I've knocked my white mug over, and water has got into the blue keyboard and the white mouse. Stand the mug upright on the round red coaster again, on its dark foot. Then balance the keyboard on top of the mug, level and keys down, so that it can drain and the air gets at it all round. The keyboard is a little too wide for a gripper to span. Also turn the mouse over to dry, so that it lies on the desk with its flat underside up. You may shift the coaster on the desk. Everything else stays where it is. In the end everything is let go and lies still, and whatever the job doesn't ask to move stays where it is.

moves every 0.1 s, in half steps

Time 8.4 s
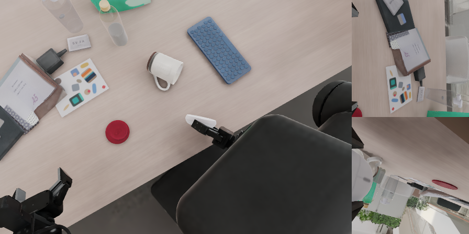C581 R514694278416517552464411472074e626634245 L408661237461558572589502546107e486650148

R501508498583484448490
R503508502583484448490
R505506506584486446490
R505506506584486446490
R508506506584484446490
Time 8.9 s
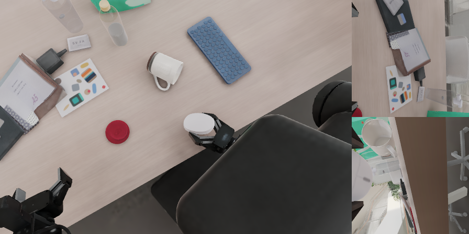C581 R514695277417518553444482419074e625635246 L408661237461558572589502546107e486650148

R507520508548492471490e503522661
R499526502526490490490e485524612
R496536495505494496490
R497528498
R498524499
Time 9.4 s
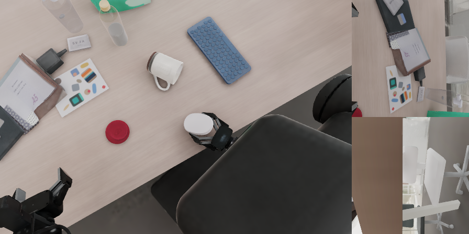C581 R514702278417518552447500415074e623640265 L408661237461558572589502546107e486650148

R500520500e484512518
R501516498e486512525
R498512499
R500512500
R500512500
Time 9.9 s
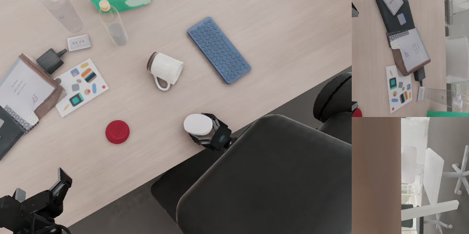C581 R514705278417518552447500415074e621642267 L408661237461558572589502546107e486650148

R501512498e487508517
R501510498e486508525
R500506500500498500524
R500502500500500500524
R500502500500500500521
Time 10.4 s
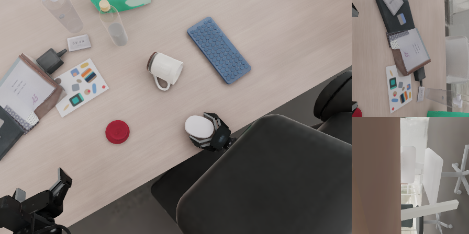C581 R514706278417517552447500415093e619643270 L408661237461558572589502546107e486650148

R500502500500500500507
hold
hold
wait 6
R505454496492498494500
R510406493483496487500
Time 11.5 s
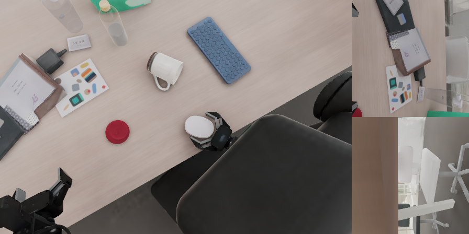C581 R514705278417521552447500415097e621641272 L408661237461558572589502546107e486650148

R499398517475492483500
R486418542473490479500
R474448560478490483500
R467472563481490485500
R471486564485494486500
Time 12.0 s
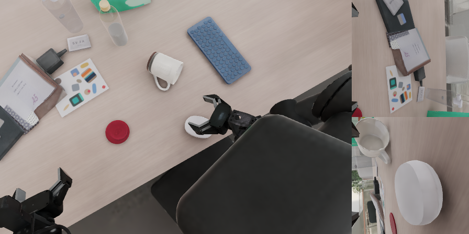C581 R511690289421549536452487413097e628624293 L408661237461558572589502546107e486650148

R468484564486494489505
R469490567484492488505
R468488568487492487500
R468488571487494487500
R467490573485494486500
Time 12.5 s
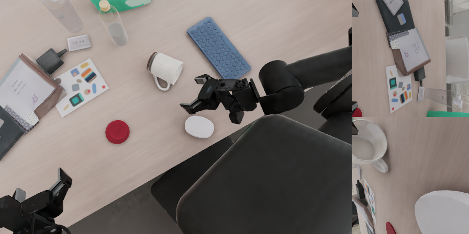C581 R505691303427566521455478413101e622620305 L408661237461558572589502546107e486650148

R468492574488494486500
R467490576487494487500
R467492573484494488500
R470490572487496487500
R478490549493498492500
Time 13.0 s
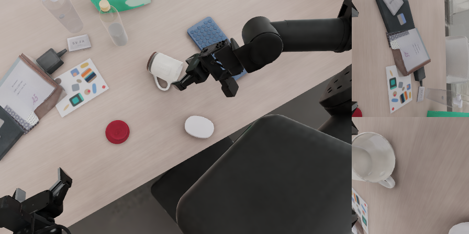C581 R499690319436577507456471415101e612622314 L408661237461558572589502546107e486650148

R481492538495498496505
R486498532492496494505
R486498535493498492500
R486496527494498495500
R489498521495498496500
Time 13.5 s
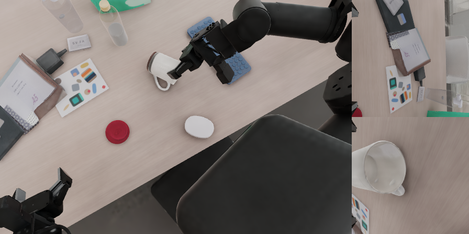C581 R495690326440580500457468416106e605624317 L408661237461558572589502546107e486650148

R492498517495500496500
R493498512
R496500512498498499500
R497500510498498496500
R496500512
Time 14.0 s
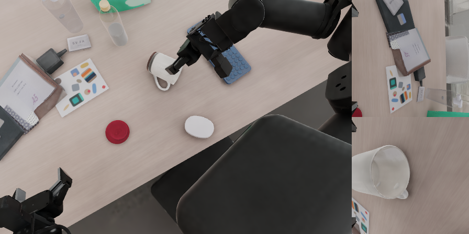C581 R494690329443582497457466416106e601624319 L408661237461558572589502546107e486650148

R494500511497500498500
R498502506
R499498504
hold
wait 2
R490518500
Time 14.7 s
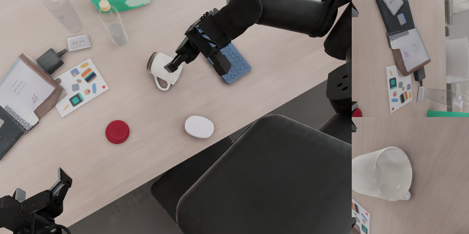C581 R493690330443582496456466417106e598625320 L408661237461558572589502546107e486650148

R478536499
R472544494500498500500
R471542495
R472540496
R475540496
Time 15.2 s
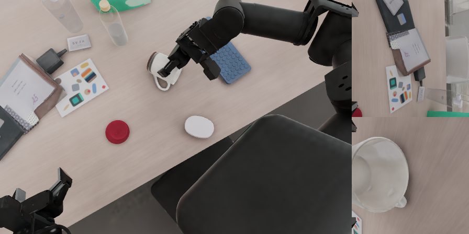C581 R487701330443582496457466416106e592631318 L408661237461558572589502546107e486650148

R482530497
R488520499
R494508501500500500460
R497502500500500500460
R498500499500500500460
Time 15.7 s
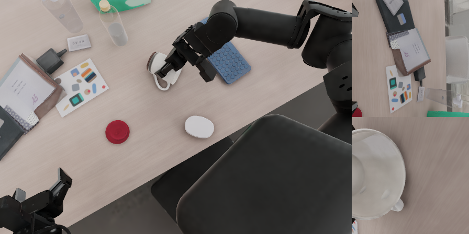C581 R485704329443582495457466416084e589632318 L408661237461558572589502546107e486650148

R500500500500500500460
R500500500500500500460
R500500500500500500460
R500456500
R500410500
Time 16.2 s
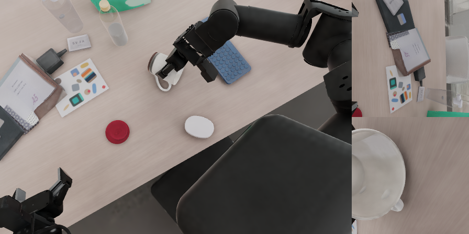C581 R486700328445583494456466417085e589632318 L408661237461558572589502546107e486650148

R491424508
R493470510
hold
hold
R497496500
R497496500
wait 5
R485462481490514500490
R470424460481526498490
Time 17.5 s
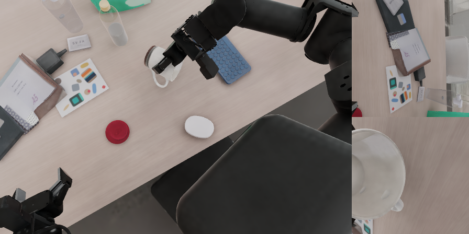C581 R483688327444583496450463422085e590631318 L408661237461558572589502546107e486650148

R473444469462554501490
R492486491444580497490
R510514497438588492490
R505510491438588495490
R503506490437588497490
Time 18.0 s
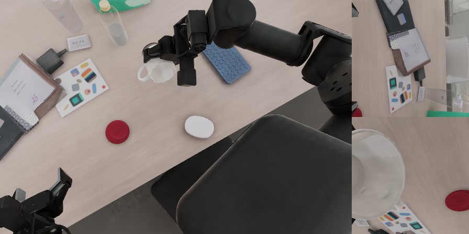C581 R481683326444583497418444490085e593640308 L408661237461558572589502546107e486650148

R501506488437588497490
R484506465452550496490
R465506438467510500490
R459508441476500502490
R458510443477500500490
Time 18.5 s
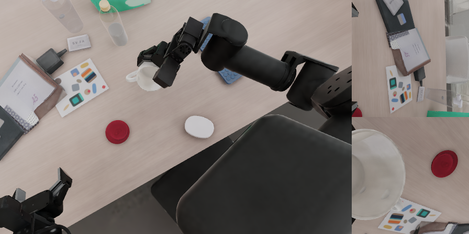C581 R475685315444581484422455544085e586651294 L408661237461558572589502546107e486650148

R459510438474498498490
R459508441476498499490
R458508443477500500490
R458510437476500499490
R461510440476500499490
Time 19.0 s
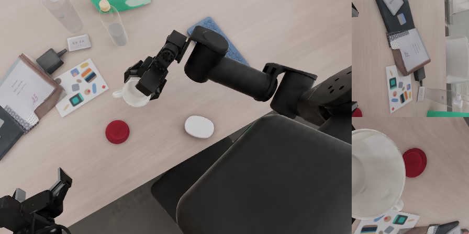C581 R465687301445576467422466553085e575655289 L408661237461558572589502546107e486650148

R461508440476498499490
R459508438474498498490e467500500
R459508438476500499490e470496507
R460510444478498499490
R459510438476498499490
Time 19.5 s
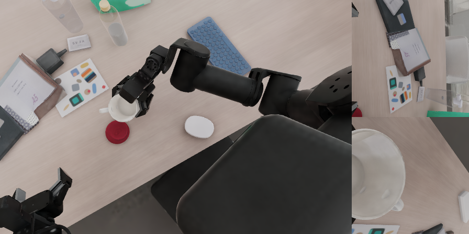C581 R454689286446568450422480559085e567655287 L408661237461558572589502546107e486650148

R459508441477500497490
R461510440477500497490e469494504
R461508440477498500490e472492514
R469512451481498498490
R478508466486500499490
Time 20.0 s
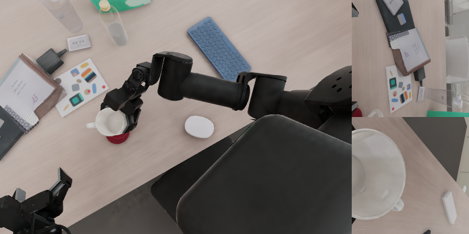C581 R445691273446557438422493562085e559654286 L408661237461558572589502546107e486650148

R485516476490498500490e489492514
R489526484492498501490e492490524
R496532492494498498490
R497526490494500498490
R496516489
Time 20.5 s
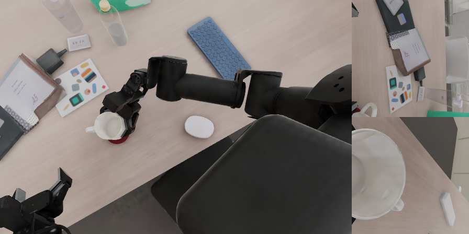C581 R443696270446553435422498562085e556653288 L408661237461558572589502546107e486650148

R496512489494500501490e496490522
R496512489e496488528
R501516498
R499510494497498500490
R498510493
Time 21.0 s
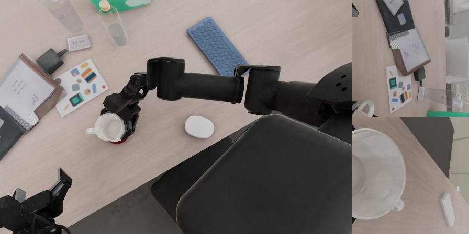C581 R443699269446551433422499562085e555652291 L408661237461558572589502546107e486650148

R496508492e492492514
R498504493e495492516
R501504498
hold
hold
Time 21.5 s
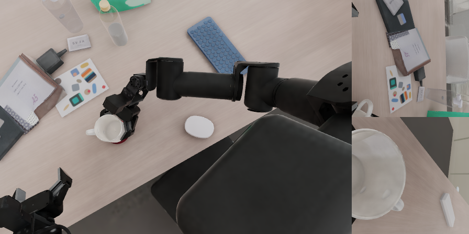C581 R442700268446551433422500562085e555651293 L408661237461558572589502546107e486650148

hold
R500500497497500500523
R500500497498500499523
R500500500500500500520
R503502500500498500507
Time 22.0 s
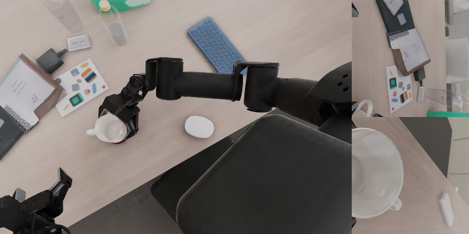C581 R442699268446550432421499562106e555651293 L408661237461558572589502546107e486650148

R503504500
R502504501
hold
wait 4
R522468527508494499500
R544434554517486501500
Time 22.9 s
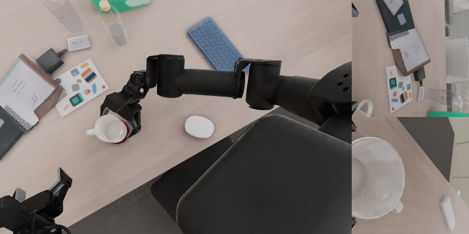C581 R444698269449552431420500560106e556650294 L408661237461558572589502546107e486650148

R542438570520484503500
R537464564519484502500
R538478562520486500500
R524486541513492500500
R524496541513490500495
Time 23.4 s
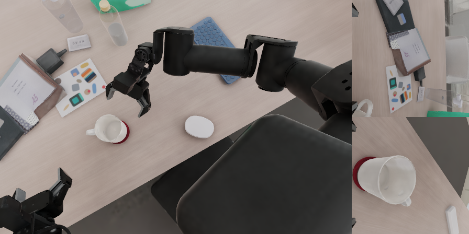C581 R455688284458563434412491547106e562644306 L408661237461558572589502546107e486650148

R533502553517484501495
R539508570520484500500
R526506545513492500500
R526508545512492497500
R534508554517486498500
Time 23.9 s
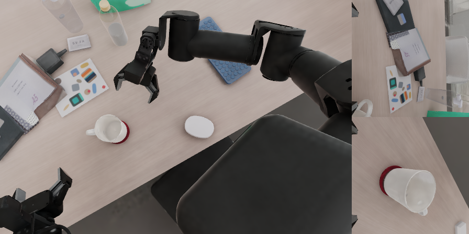C581 R463689297467571438407486534102e564640312 L408661237461558572589502546107e486650148

R538508569520486500500
R524506544513490500500
R526506545513490500494
R534508554516486499494
R540510569520486497500
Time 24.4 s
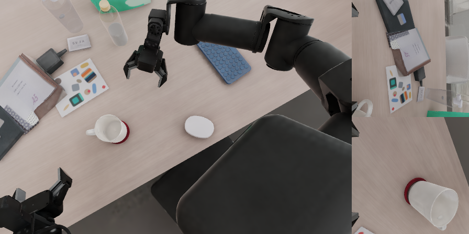C581 R470691308473578444404482521098e566636317 L408661237461558572589502546107e486650148

R526506545513492500500
R526504545513490500500
R533508556516486499500
R538508569518486499500
R526506545514492498500
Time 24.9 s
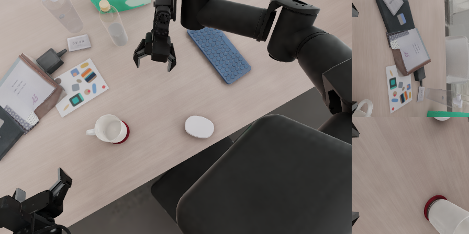C581 R479693323480586454402480506097e566630321 L408661237461558572589502546107e486650148

R526504545514492498494
R534506554516484499494
R540508569518484499495
R526506545513492500500
R526504545513492500500
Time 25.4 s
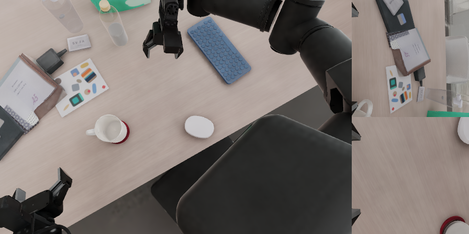C581 R486694334485592463402481491091e566626324 L408661237461558572589502546107e486650148

R536506555516486499500
R540506569518486499500
R524504544513492500500e495492504
R524502544511492499494e492492504
R531506552516486499494
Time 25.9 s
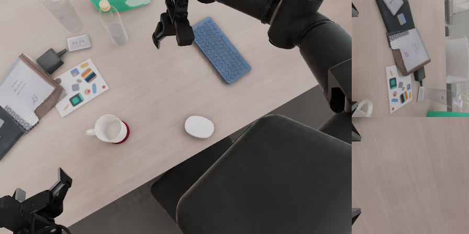C581 R494696347490596474404484477088e564623326 L408661237461558572589502546107e486650148

R536504565518486499495
R524502544510492500500
R524502544512492501500
R533506553517486501500
R541504564518484499500
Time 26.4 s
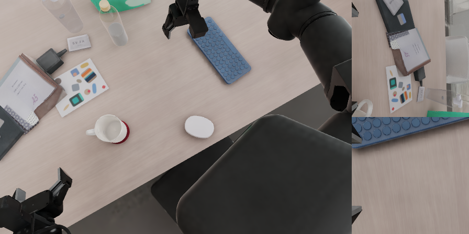C581 R501698359491599486407487465085e563618329 L408661237461558572589502546107e486650148

R527500544511492499500
R524498544511492499494
R531506554516486499494
R535502560517486501495
R526500542513490500500
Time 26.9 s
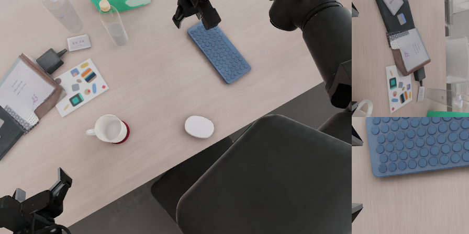C581 R510699373493600499412493452079e561612331 L408661237461558572589502546107e486650148

R522500534511492499500
R518502532510490500500
R520502530508492499500
R515500524506494499500
R513500520504496501500
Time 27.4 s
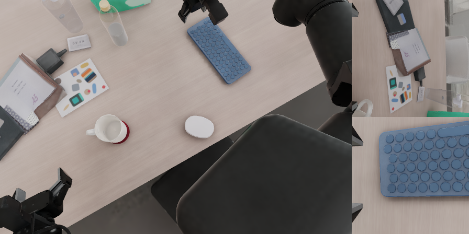C581 R514700380493600505416497446079e562610332 L408661237461558572589502546107e486650148

R512500517506496499500
R509500515506496499500
R504500511
R507500510503498500500
R507500510
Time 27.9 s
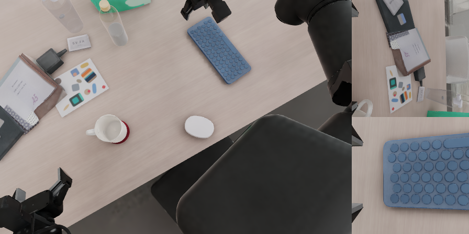C581 R516700383494599508417499444079e563609333 L408661237461558572589502546107e486650148

R505500509504498501500
R505500509
R505502504
hold
hold
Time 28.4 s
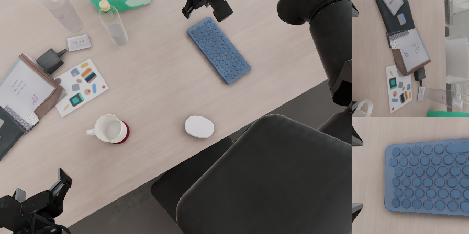C581 R517700385493599510418500443079e564609332 L408661237461558572589502546107e486650148

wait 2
R500530500
R498560499500498500500
R500560493
R505540494
R505528496
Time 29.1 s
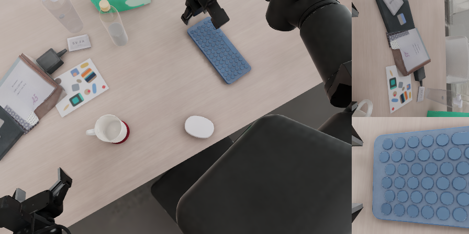C581 R516711385493599510418500442079e559612331 L408661237461558572589502546107e486650148

R511520486
R515512477
R542506474491508495500
R562504472485518491500
R551506483489514491500
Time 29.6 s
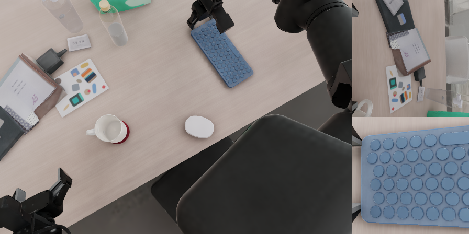C581 R524712380497600505414500448079e565614331 L408661237461558572589502546107e486650148

R553508477491512495500
R561506466489516494500
R552508475492512494500
R545506471497512498500
R555502461500516500500
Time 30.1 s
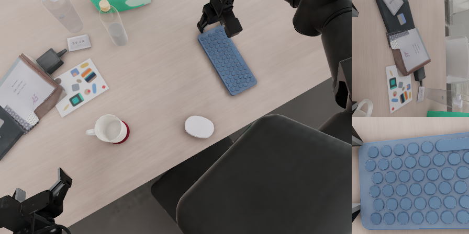C581 R535712374499600501408500460079e578616330 L408661237461558572589502546107e486650148

R552506469498510499500
R548508467497510498500
R553504457498516499500
R548506467500510497500
R548508461497510498500
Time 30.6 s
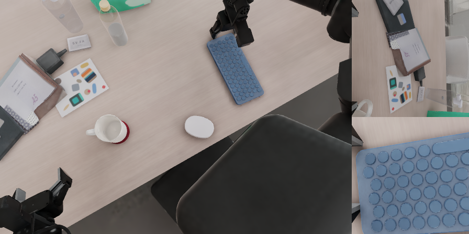C581 R546713367499600501404499472079e597616326 L408661237461558572589502546107e486650148

R549504452498516499500
R545504461498510496500
R543504457497508498500
R546504450498514499500
R540504458498510499500
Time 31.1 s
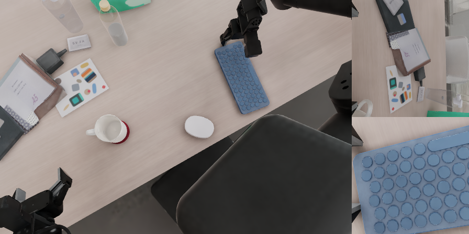C581 R555712359499600501401499485079e610611322 L408661237461558572589502546107e486650148

R539504452497510498500
R545502444498516499500
R537504452497508498500
R536506447497508498500
R541504440498516499500
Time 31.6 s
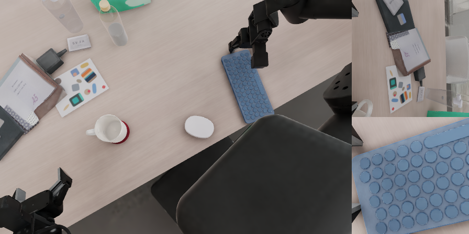C581 R564712349499600502400499498079e619602319 L408661237461558572589502546107e486650148

R536504447495510496500
R532504449495508496500
R528502451498512499500
R531504446496510499500
R519504462
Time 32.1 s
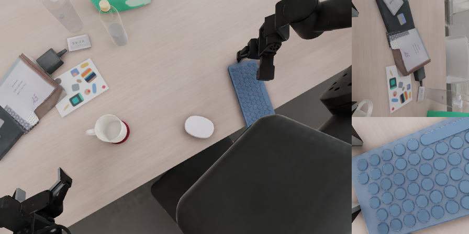C581 R570713339499600501400499508079e623594317 L408661237461558572589502546107e486650148

R517502468497504498500
R516502467
R515502464497504498500
R512504469
R511504473496504499500
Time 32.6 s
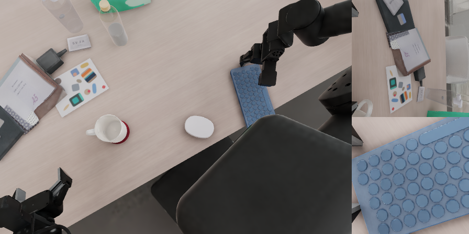C581 R573713335500600502401500513079e624591316 L408661237461558572589502546107e486650148

R510502475
R510502475
R507502478497502500500
R509502479
R510502477
